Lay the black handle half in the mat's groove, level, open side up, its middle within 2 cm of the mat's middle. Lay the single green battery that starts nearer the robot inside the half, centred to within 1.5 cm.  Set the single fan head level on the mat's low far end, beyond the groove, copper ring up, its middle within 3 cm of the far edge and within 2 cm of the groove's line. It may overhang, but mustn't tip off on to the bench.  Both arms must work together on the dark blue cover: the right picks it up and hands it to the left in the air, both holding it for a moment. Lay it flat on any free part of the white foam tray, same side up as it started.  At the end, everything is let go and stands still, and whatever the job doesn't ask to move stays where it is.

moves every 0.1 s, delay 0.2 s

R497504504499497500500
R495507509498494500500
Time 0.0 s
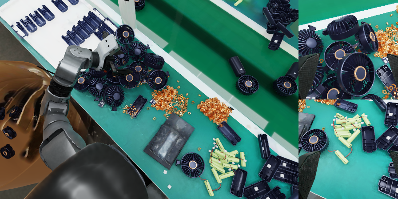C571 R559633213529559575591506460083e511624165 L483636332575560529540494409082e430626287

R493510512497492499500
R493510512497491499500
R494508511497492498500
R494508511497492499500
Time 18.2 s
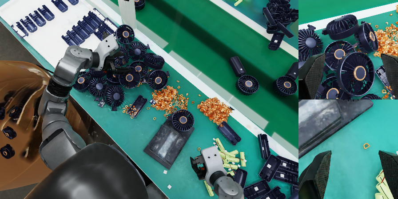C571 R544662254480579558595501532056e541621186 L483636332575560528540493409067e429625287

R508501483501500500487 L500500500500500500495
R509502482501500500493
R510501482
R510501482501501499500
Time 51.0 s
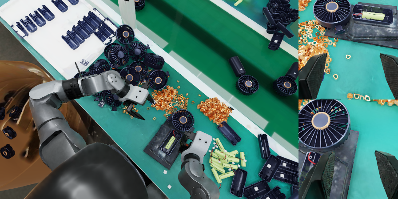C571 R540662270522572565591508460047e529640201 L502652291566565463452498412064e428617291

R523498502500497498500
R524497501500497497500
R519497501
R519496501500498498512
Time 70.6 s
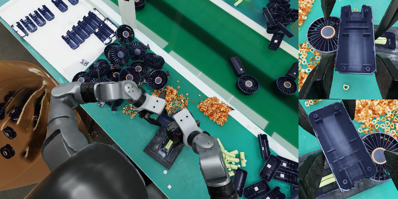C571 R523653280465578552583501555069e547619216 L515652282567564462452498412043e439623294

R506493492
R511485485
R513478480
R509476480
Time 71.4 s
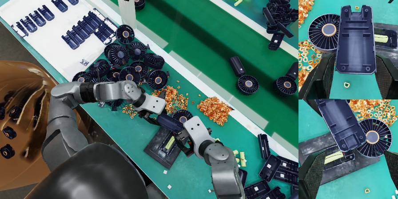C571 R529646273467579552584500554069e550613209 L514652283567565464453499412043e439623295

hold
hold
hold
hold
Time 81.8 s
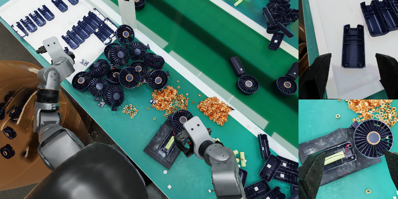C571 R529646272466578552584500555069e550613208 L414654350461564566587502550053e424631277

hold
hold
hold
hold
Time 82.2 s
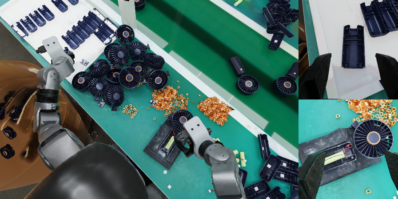C571 R529646272466578552584500555069e550613208 L414654350461564566587502550053e424631277

hold
hold
hold
hold
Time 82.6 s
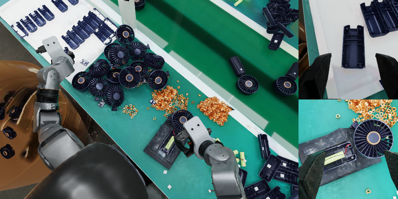C571 R529646272466578552584500555069e550613208 L414654350461564566587502550053e424631277

hold
hold
hold
hold
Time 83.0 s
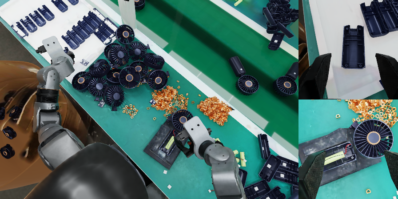C571 R529646272466578552584500555069e550613208 L414654351461564566587502550053e424631277

done
